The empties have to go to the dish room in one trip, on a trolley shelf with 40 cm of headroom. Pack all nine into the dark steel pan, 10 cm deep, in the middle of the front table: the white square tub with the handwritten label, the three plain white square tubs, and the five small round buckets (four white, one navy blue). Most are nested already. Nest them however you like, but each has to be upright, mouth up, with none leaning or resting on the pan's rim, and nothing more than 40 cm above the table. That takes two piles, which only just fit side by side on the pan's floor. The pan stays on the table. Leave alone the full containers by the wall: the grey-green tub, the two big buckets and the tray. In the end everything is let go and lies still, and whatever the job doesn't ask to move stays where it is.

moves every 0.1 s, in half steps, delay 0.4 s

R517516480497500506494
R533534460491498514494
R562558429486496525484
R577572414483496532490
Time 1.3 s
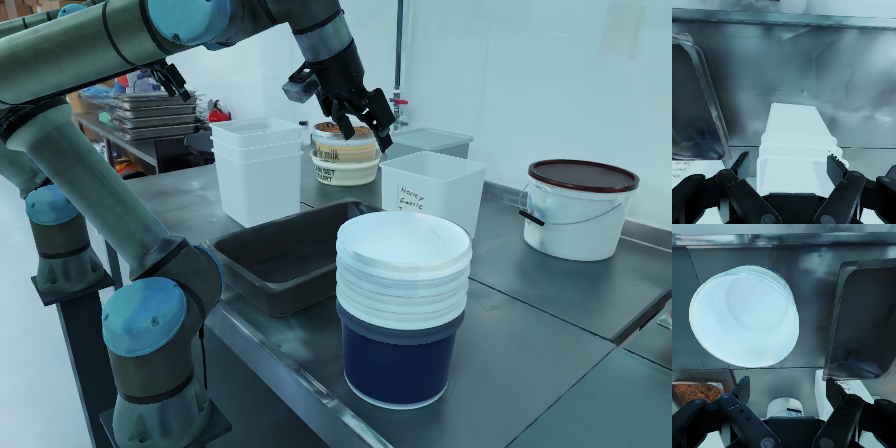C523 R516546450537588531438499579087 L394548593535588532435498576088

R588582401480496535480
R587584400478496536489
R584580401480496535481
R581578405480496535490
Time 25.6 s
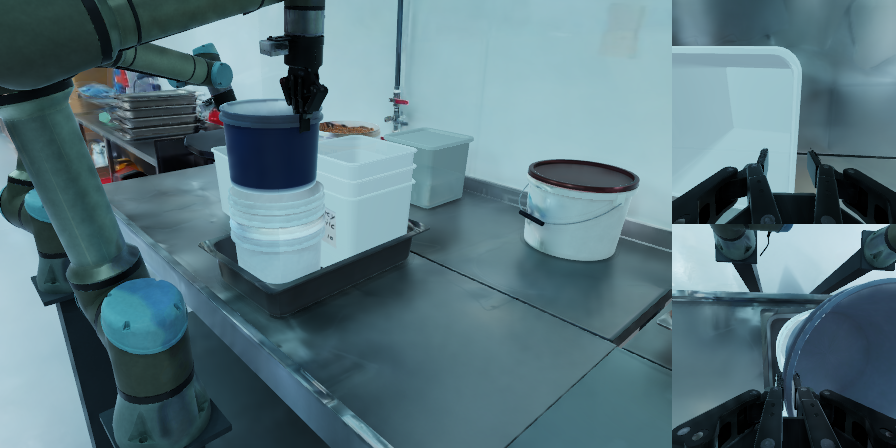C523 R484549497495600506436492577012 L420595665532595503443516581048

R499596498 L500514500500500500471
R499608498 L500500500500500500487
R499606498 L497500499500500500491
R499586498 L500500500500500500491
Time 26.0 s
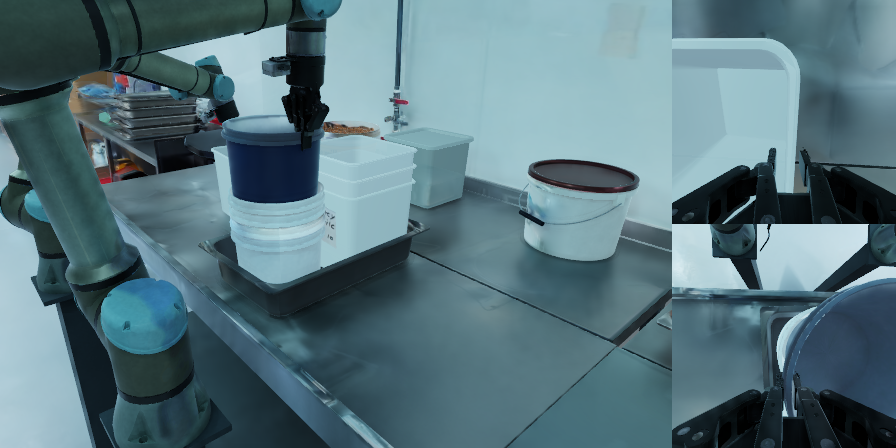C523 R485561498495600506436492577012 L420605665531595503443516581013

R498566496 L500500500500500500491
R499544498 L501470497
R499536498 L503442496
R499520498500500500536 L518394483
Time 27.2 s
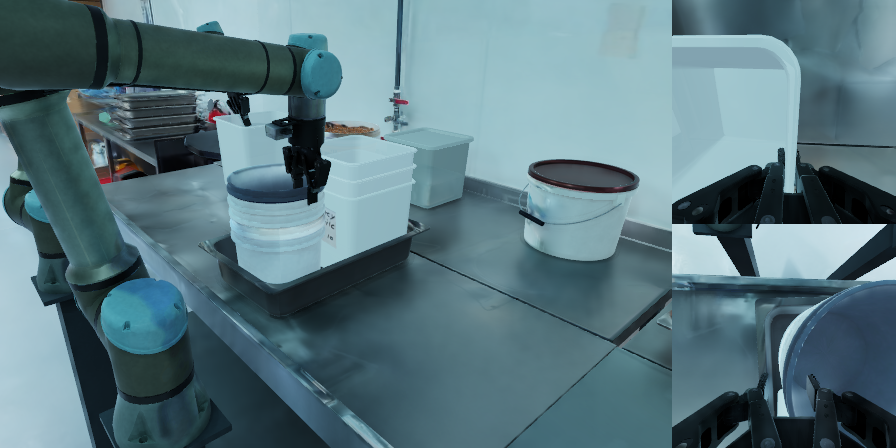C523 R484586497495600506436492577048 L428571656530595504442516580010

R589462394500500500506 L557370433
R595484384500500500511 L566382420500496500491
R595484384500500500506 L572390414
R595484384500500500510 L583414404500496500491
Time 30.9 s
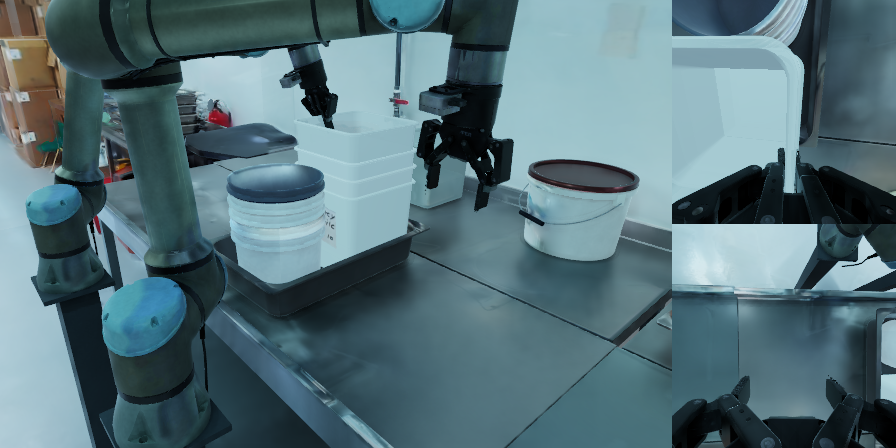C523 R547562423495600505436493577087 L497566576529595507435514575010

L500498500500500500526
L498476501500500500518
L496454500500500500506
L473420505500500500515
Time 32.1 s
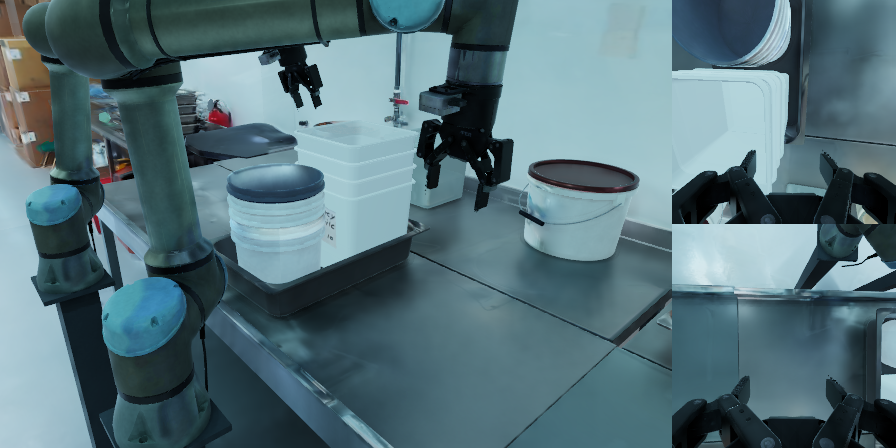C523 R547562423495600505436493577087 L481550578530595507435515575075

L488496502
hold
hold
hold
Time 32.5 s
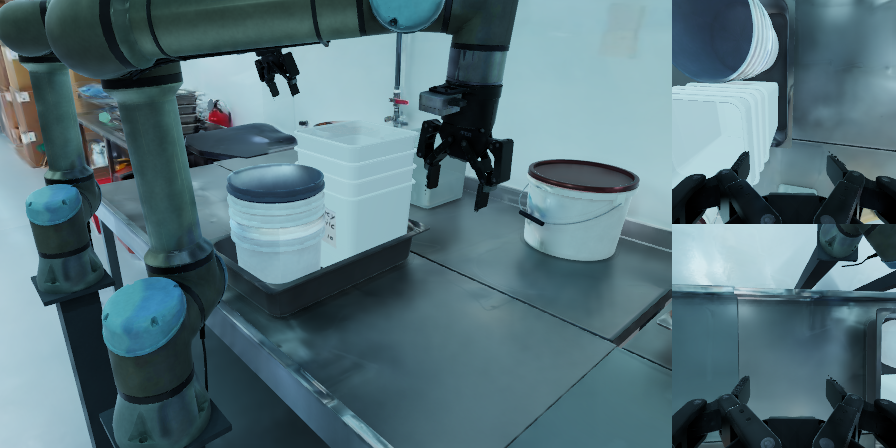C523 R547562423495600505436493577087 L468545581530595507435515575087

hold
hold
hold
hold
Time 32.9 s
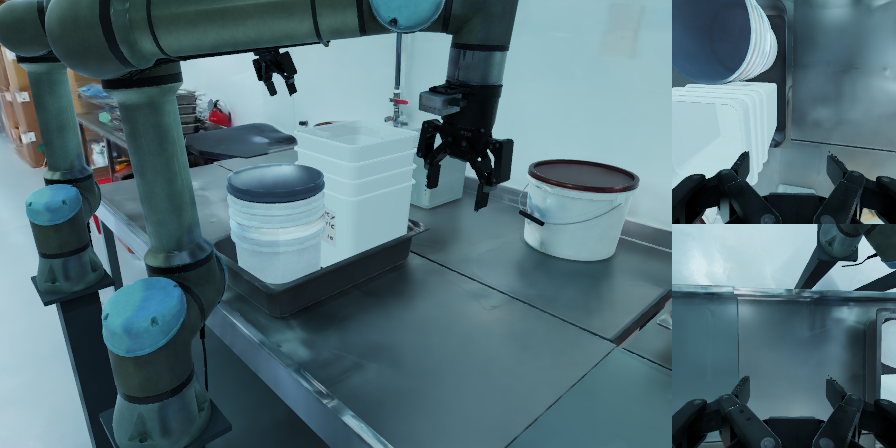C523 R547562423495600505436493577087 L467545581530595507435515575087

hold
hold
hold
hold
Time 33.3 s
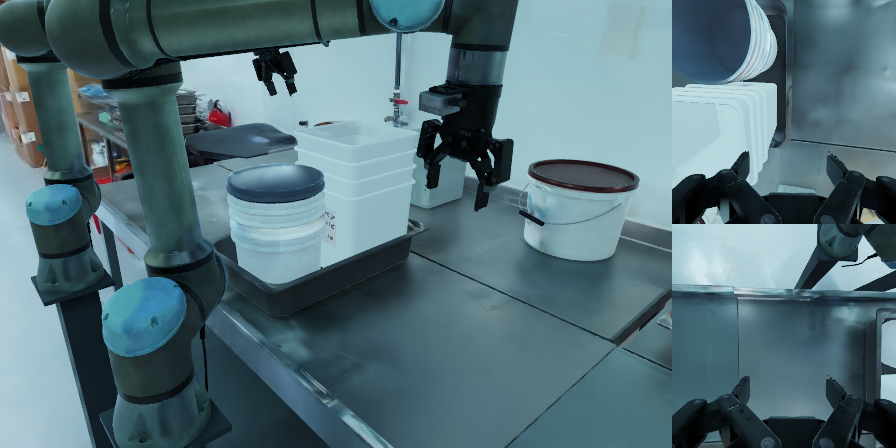C523 R547562423495600505436493577087 L467544581530595507435515575087

hold
hold
hold
hold
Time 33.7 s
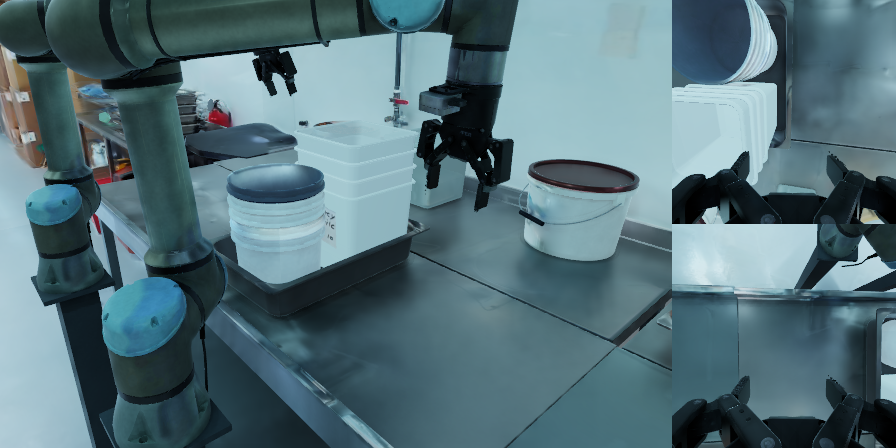C523 R547562423495600505436493577087 L467544581530595507435515575087

done
